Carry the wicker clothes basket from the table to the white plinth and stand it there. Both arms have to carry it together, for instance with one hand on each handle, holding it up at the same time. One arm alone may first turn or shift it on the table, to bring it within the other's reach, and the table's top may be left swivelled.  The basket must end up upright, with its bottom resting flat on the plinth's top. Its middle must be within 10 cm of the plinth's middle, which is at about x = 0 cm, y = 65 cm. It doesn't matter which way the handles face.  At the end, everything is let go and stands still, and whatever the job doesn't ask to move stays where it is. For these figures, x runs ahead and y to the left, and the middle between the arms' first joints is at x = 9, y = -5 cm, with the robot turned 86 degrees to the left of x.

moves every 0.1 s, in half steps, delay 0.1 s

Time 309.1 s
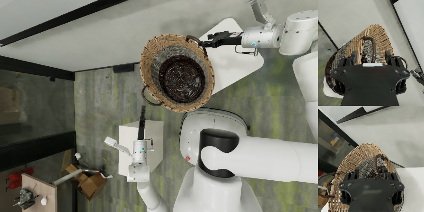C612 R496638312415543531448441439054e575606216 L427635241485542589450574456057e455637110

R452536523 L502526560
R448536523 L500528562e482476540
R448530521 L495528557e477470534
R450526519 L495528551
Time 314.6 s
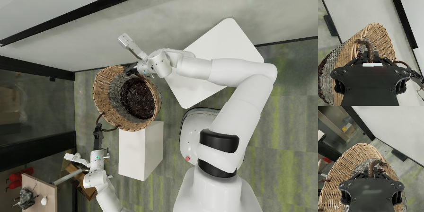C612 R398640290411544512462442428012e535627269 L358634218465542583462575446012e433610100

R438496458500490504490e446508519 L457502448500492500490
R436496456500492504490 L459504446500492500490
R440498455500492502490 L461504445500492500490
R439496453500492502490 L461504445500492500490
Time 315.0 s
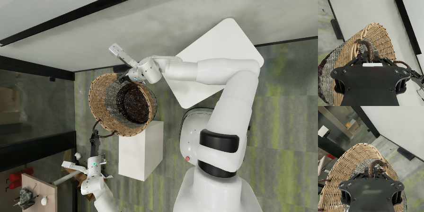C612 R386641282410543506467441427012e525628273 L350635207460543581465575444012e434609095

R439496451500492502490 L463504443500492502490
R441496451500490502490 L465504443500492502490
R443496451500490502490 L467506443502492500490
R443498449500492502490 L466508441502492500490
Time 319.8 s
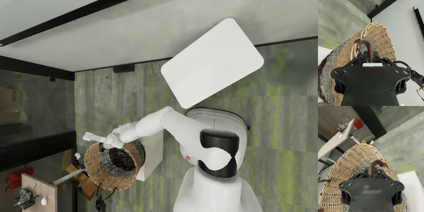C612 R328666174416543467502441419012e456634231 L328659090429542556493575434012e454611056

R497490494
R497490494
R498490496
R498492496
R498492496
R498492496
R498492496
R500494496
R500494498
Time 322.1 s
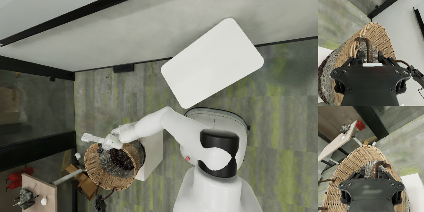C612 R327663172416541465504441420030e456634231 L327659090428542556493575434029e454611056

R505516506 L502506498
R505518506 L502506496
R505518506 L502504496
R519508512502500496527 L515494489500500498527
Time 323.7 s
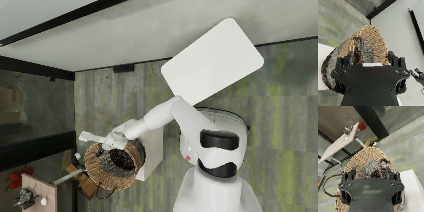C612 R344648179416541465505440420069e467639243 L342643080428542556492575434069e470603041

R501512506 L502506498
R501510506 L502506500
R501512506 L502506500
R501512506 L502506498
R501512506 L502506498
R501512506 L502504500
R501512506 L502504500
R502508504 L502504500
R502506504 L502504498
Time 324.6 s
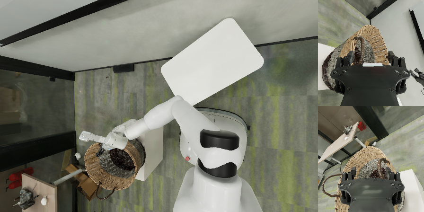C612 R344648179416541465504441420069e467639243 L342643079428542556492575434069e470603041

L502504498
L502504498
L502504498
L502504498
L502504498
hold
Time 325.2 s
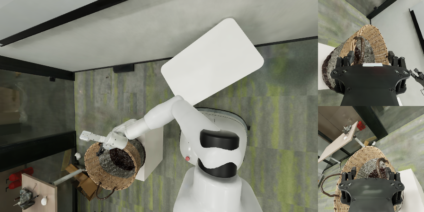C612 R344649180416542465504441419069e468639243 L342643079428542556493575434069e470603041

hold
hold
hold
hold
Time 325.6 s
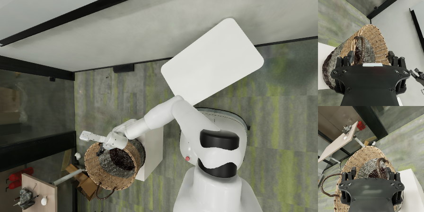C612 R344649180416542465504441419069e468639243 L342643079428542556493575434069e470603041

hold
hold
hold
hold
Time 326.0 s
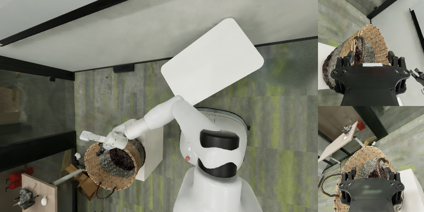C612 R344649180416542465504441419069e468639243 L342643079428542556493575434069e470603041

hold
hold
hold
hold
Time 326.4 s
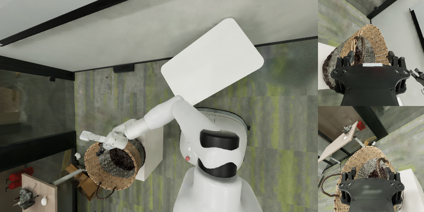C612 R344649180416542465504441419069e468639243 L342643079428542556493575434069e470603041

done
